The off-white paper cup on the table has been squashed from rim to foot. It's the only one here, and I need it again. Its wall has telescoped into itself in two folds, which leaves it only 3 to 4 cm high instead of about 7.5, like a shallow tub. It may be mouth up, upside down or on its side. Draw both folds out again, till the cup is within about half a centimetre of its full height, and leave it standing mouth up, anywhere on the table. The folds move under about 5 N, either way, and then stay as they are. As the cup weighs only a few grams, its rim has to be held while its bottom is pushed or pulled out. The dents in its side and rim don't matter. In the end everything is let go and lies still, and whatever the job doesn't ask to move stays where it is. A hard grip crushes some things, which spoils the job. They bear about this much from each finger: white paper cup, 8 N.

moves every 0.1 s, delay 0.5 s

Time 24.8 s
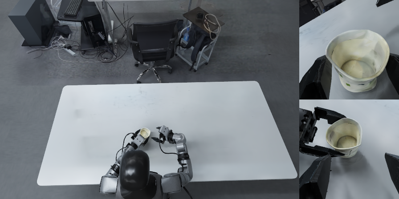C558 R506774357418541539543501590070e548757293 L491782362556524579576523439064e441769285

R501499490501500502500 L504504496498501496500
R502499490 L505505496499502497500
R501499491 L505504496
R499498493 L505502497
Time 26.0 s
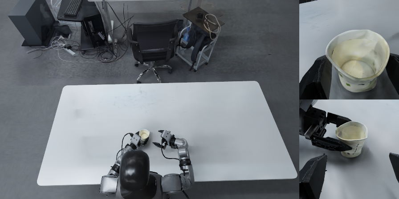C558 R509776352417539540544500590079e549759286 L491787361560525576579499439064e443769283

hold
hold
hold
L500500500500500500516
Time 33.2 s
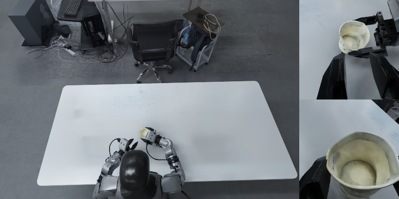C558 R488778360420529553540460582065e538762291 L478768344560530574580478444027e433766271

R514497499522503496500 L523506504495502504500
R516499499522503497500 L525508506495503506500
R517502499519503499500 L524510506496504507500
R516502499516502500500 L521510506497505507500e506496521
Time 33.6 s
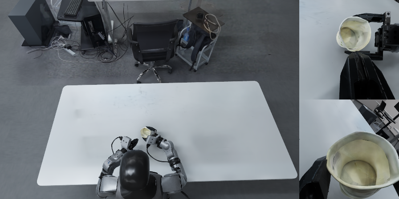C558 R490773361422518560538437567065e540762289 L481766345559534573581474447001e436768277

R515503499513502501500 L516510505498504507500e502495517
R512504499509502500500 L514507502499503504500
R511505499506502501500 L511506502499503504500
R511504500505502501500 L509504503500503504500
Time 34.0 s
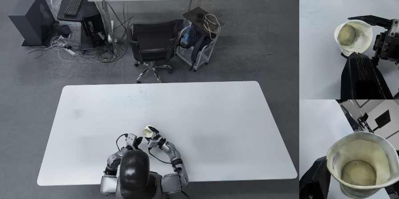C558 R494772361425503566538420547065e542762288 L489766348559538572581476446000e442769285

R512505500505501501500 L508503504501503505500
R511506499505501501500 L508505503501503505500
R511507499505501502500 L508505504501503505500
R510507499504501501500 L507504504501503504500
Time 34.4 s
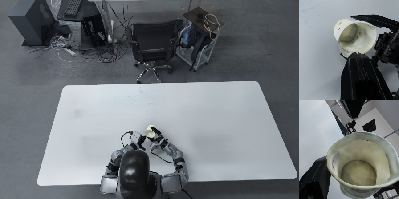C558 R498772361426492567539414533065e542761291 L493768350558543569581481444000e443768291

R508507499 L505502503501502502500
R507505499 L503501501
R505503500 L502501501
R505501501 L502501501
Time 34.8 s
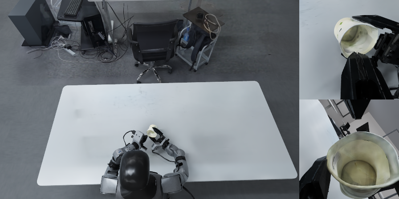C558 R500773361427485567542413526065e542759295 L495769351558545567580485441000e444767294

R504501501 L502501501
R504501501
R504501501
R503500501
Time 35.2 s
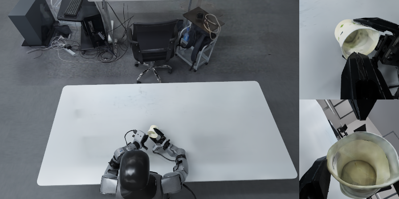C558 R502774360427482566542412523065e542758297 L496770352559546567579487440000e444766295

hold
hold
hold
L505505507
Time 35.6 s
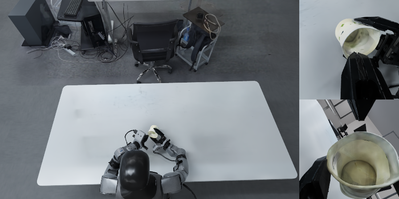C558 R502774360427483566542412523065e542758298 L497770352558546567579487440000e444766295

L510512514
L515518522499499501500
L518520527
L517518525
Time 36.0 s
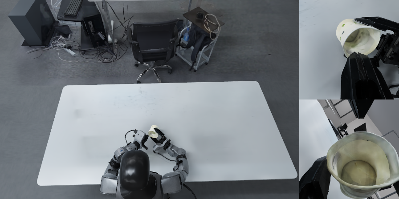C558 R503775361427483567542412523065e542758298 L497770352558546567579488440000e444766295

L515515521
L510513519
R499500498 L508513517
L503509512
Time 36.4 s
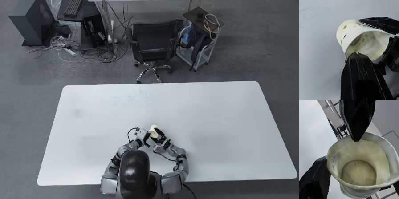C558 R503774361428483567542412523065e542758298 L500774357558547566579488440000e445765298

L501508511500497502500
L501508510500497502500
R499499498 L500509512501497502500
R498499498 L498506510501497502500
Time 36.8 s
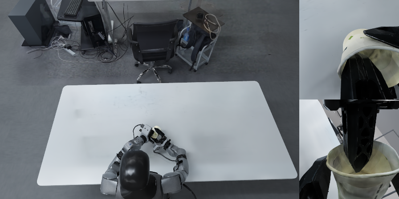C558 R503775361428483567542412523065e542758298 L506778364560547565578486439000e449763302

L496506510501497502500
R498499499 L496506510501496503500
R498498499 L497506511501496503500
R496497499 L496506512501496503500
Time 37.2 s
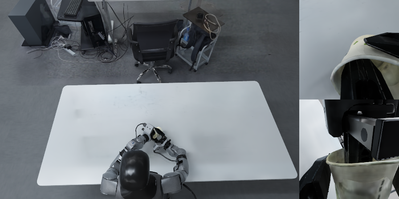C558 R503775361428484568542412523065e542758297 L511781366561546564577485438000e452762304

R495497498 L496506511501496503500
R494496497500497502500 L494505509501496503500
R493496497500497503500 L492504508501496503500
R493495497501497503500 L492502507501496503500
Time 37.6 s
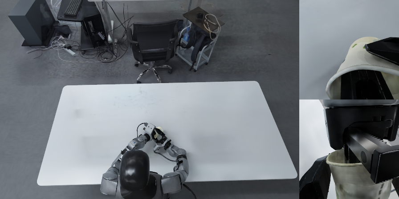C558 R504775361429484568541412523065e543758297 L513782368562546564576484437000e454762305

R494495498501498503500 L492501507501496503500
R494496498501498502500 L492501506501497502500
R494496498501497502500 L492502506501497502500
R494496498500497502500 L492502506501497502500
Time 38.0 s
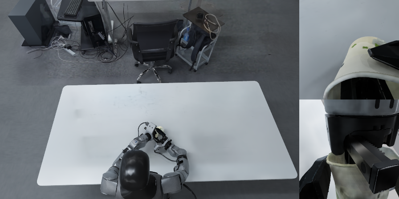C558 R505776362429485569540411522065e543758297 L514783369561546564577484438000e455761306

R494496498500497502500 L492502506501497502500
R494496498 L492502506501497502500
R494496498 L492502506501497502500
R494496498 L492501506501497502500
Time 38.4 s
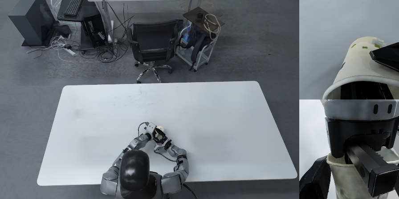C558 R505776361429484569541412522065e543758297 L514783369561546564577485438000e455761306

R494496498 L492501506501497502500
R494496498 L492501506501497502500
R494496498 L493502507501497502500
R494496498 L494503508501497502500
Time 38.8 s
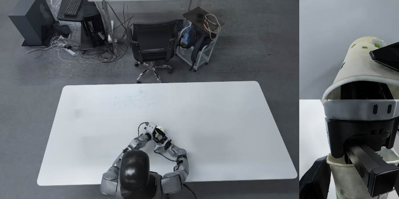C558 R505776362429484569541412523065e543758298 L514783369561546564577484438000e456761306

R494496498 L493503508501497503500
R494495497501497502500 L493502507501496503500
R493495497501497502500 L487497500501496503500
R493495497501497502500 L482494494501496503500
R494496498501498502500 L476488484501497502500
R498499501 L473484477
R504502505500503498500 L476483478
R505502504500503498500 L481481480
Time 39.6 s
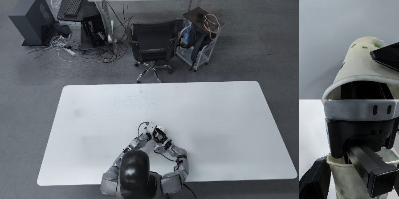C558 R505776362429485569541412523065e543758298 L514783369561546564577485438000e455761305

R503502502 L484482481
R501501501 L486484482
L488487486
L490490489
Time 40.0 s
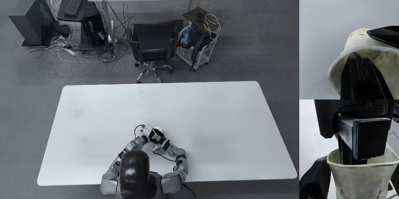C558 R502774360427481565543413523065e542758298 L506780363557548567579488440000e450764301

L493494493
L494495494
L494496494
L493496493
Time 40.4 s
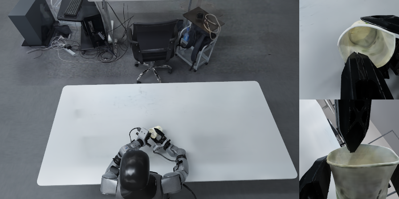C558 R503774361428482567543412523065e542758297 L501775357557547567579488440000e446765298

L493496493
L493496494
L494496494
L496498495
